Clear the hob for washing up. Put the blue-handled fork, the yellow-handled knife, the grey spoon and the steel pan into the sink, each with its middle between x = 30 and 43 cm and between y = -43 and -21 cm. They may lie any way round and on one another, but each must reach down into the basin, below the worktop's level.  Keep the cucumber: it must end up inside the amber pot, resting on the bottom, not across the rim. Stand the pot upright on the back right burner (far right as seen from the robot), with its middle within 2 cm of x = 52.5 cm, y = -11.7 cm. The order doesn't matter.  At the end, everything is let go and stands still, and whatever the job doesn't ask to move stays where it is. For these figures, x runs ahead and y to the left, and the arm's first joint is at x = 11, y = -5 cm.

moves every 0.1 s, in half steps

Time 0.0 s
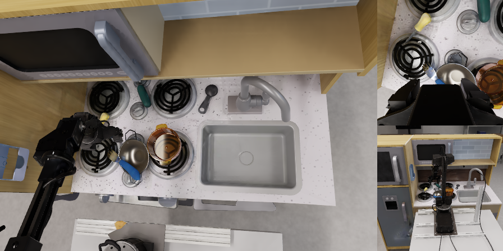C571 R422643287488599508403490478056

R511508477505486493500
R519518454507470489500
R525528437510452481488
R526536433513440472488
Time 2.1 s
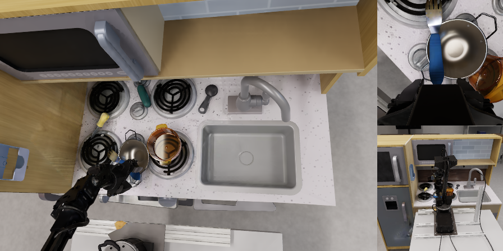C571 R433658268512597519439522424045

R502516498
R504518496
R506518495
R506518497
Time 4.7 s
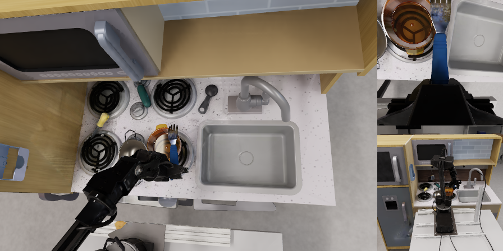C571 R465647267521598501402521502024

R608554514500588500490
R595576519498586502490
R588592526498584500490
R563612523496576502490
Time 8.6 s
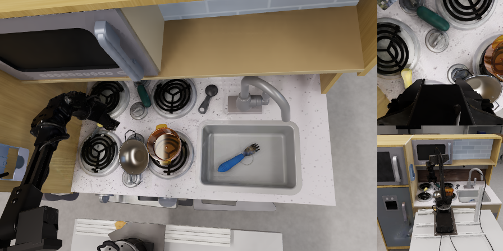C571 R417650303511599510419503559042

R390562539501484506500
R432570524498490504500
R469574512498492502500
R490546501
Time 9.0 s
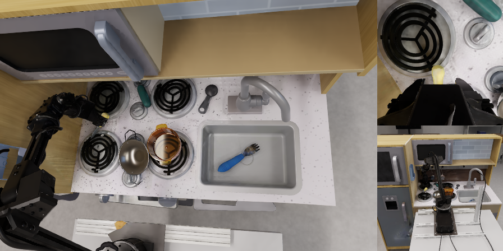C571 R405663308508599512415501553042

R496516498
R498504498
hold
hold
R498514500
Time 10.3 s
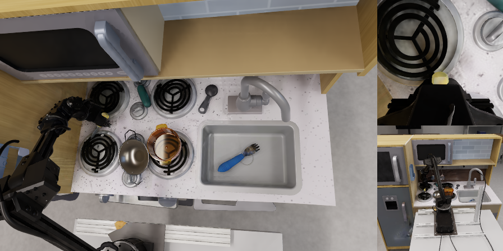C571 R404671309507599512415500552020

R502504498498500500481
R504504498498502500481
R502504498500502500481
R502504498
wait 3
R500470500
R500440500
R532414482
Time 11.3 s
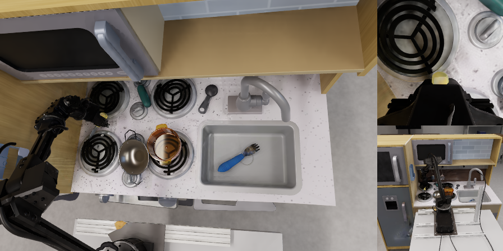C571 R405665309508599511415501552020

R563394467
R598406457
R615426451500506500490
R627446453500510500490
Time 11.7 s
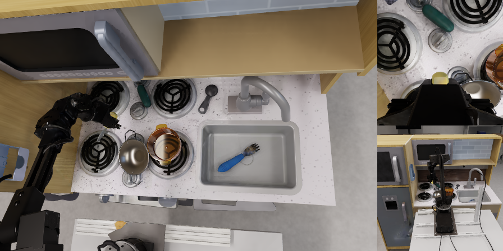C571 R424649301508599512415500553020

R630456459502510500490
R637472462500512500490
R639482464500514500490
R641502468498514500490
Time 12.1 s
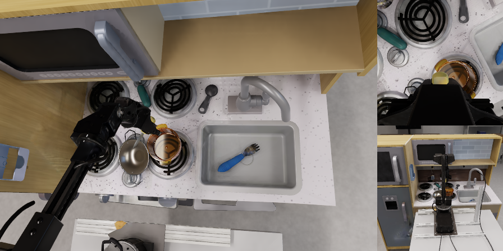C571 R451644295509599512417500556020

R639518470498514500490
R636540470500514500490
R628562473498514500490
R610584473498514502490
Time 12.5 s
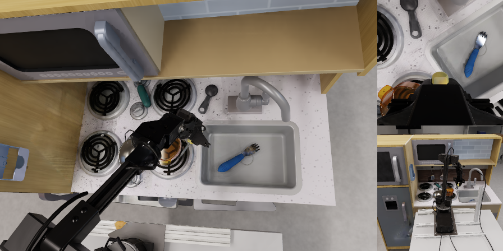C571 R476654289509599511421501562020

R594604475498510502490
R564620477496508502490
R540628483496508502490
R517606488496504502490
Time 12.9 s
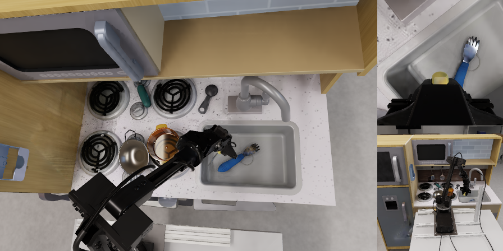C571 R488677286509599510425501566020

R503584494
R500558500
R500542502
R498520500500500500514
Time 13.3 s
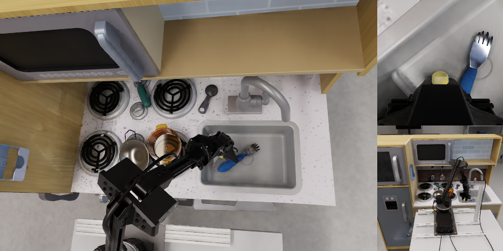C571 R489689285509599509425501567021

R500504502500500500512
R500498502500500500509
R500496504
R500496502
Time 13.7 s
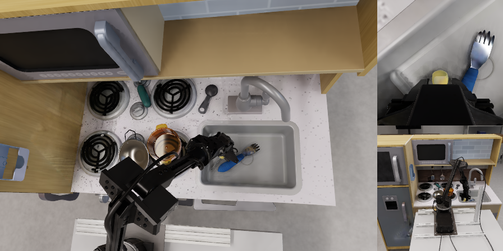C571 R489689285509599509425501567031

R500496504
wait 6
R498482498
R498464498
R495430494498484500500
R495406493494470499500
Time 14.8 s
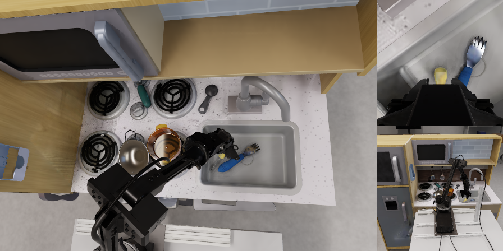C571 R489679286508599509421501562031

R485388494492450497496
R475378495490434497500
R458386499488426499500
R440398507488422499500
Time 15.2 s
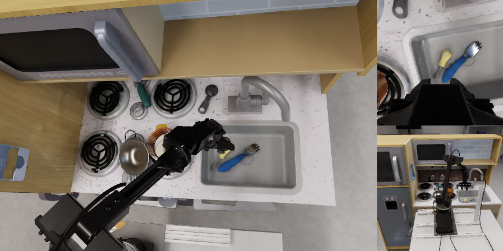C571 R482658283504600502402503519027

R421424513490420501500
R409440516490420501500
R397466516488418501500
R389482519488416503500
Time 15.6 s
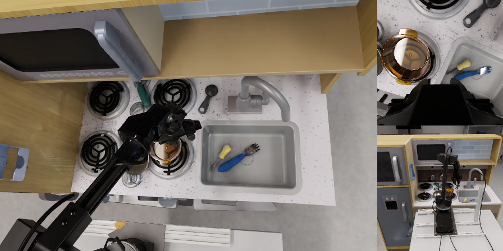C571 R465647288503600497407501462027

R383502515484418504500
R379514516484418502500
R383528515486426502500
R389538513486436500500
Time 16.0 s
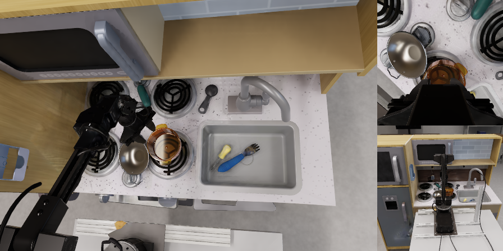C571 R442649292504599491439495421027

R426548504488456499500
R460552499494472499500
R483534496496486498500
R497514492496494498500
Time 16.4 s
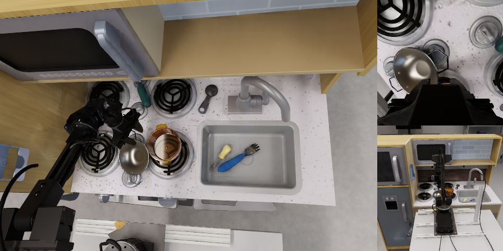C571 R434656293506599488453492412027

R500504496
R500502496
R499504494
R499504494
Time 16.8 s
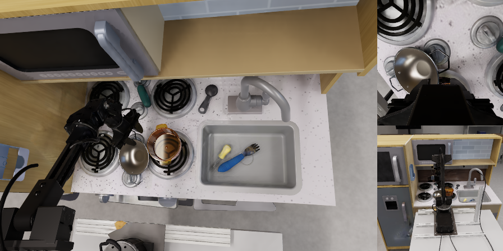C571 R434656292506599487453491412027

hold
hold
hold
R502508498500506502500
R505514493502512504500
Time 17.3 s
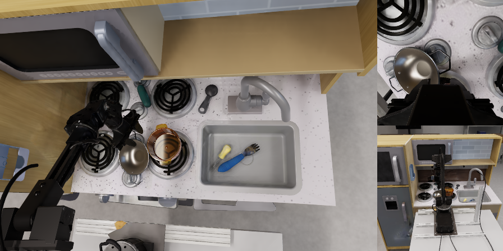C571 R434657292506599488454492412027

R507518491503516506500
R505520489501516506500
R507518493500514504500
R505520493498512502500
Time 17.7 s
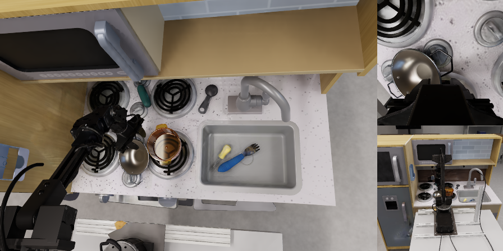C571 R435661291503599489449492414027

R504520496500508502500
R503522494
R502512496498504502473
R502504498498504502473
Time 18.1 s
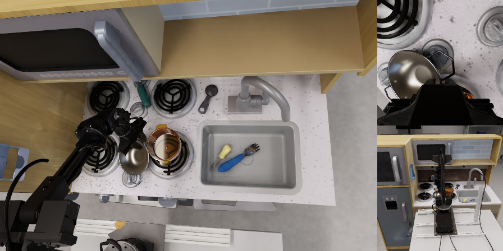C571 R435664290503599489447492415009

R502502500498504502487
hold
hold
hold
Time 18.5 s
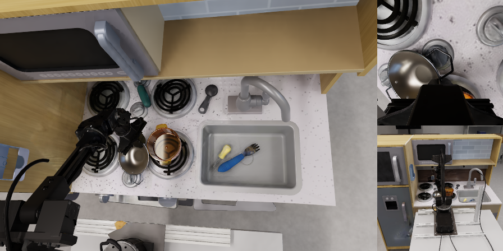C571 R435664290502599489447492416004

hold
hold
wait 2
R493476495500504500497
R489448489500506500497
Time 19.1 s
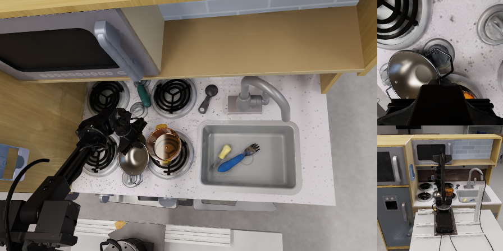C571 R435662289502599487445490417004

R514418482502516500497
R540396481506526499497
R573396484506536499497
R593406487506542499497
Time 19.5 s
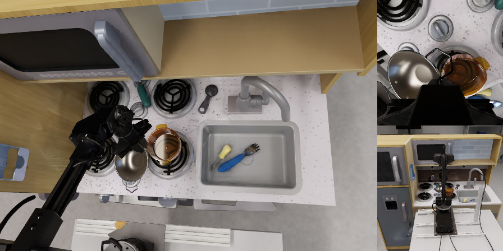C571 R444645284499599485431488429004

R612426493506546499497
R622444496506548497497
R628486493504552498497
R628520493502552500497
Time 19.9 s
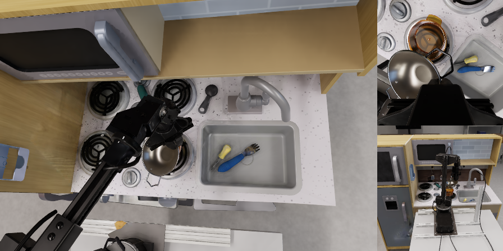C571 R468637282496599488411491455004

R623546488498552500497
R618554491502554500497
R613558487502552500497
R611560485500550500497
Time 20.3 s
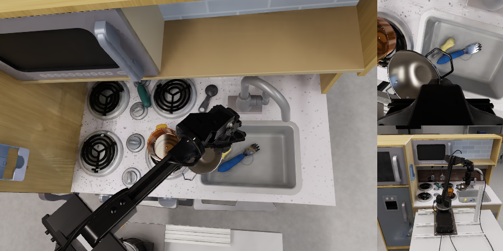C571 R491649280491599490401490489004

R609564485500546500497
R609568485502540500497
R599576487502536500497
R591584488500532498497
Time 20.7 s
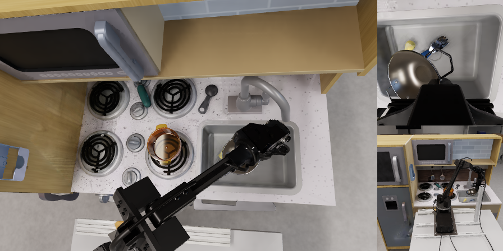C571 R512663277489599493402490516004

R555580492500518500497
R526570499500508500497
R508550503
R503534508
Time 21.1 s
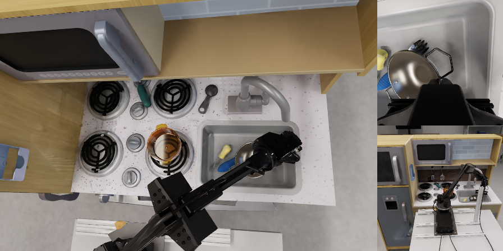C571 R517677275487599492403489522004

R501514506502500498515
R501498508502500498515
R501492508502500498511
R501494508
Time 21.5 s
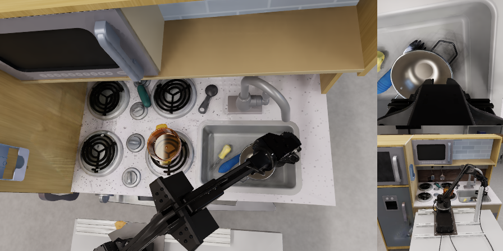C571 R518679276488599493403490522018

R501492508
R501492508
R501494506
R500498504
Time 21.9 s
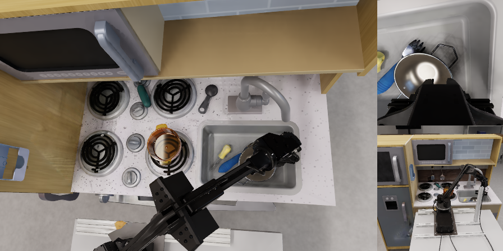C571 R518679276488599493403490523018

hold
hold
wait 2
R500480500
R502460500
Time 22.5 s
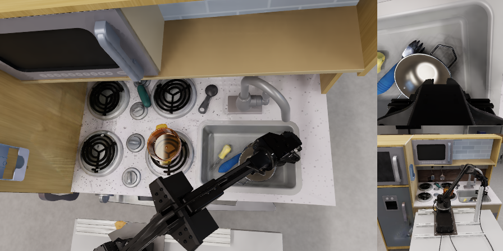C571 R518677276488599493403490523018

R488466497502502498500
R475480497503502494500
R438484517508510485521
R408484541512518479521
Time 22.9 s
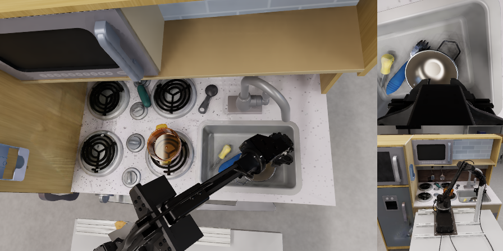C571 R512672277497600499405498532033

R393470571519518476511
R394462591529520473500
R398464594528514483500
R398472596521506492500
